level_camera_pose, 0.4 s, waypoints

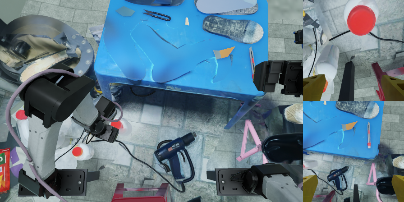R 287 437 195, 0 83 55, 100 0 0, 94. L -218 911 134, -1 100 -2, 93 0 -36, 70. Camera 1223, -2 96 29, 100 2 0
R572609299500583555600500500094 L446728283499600498593500464070

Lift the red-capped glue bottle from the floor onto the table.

L453735295500600500586500450072
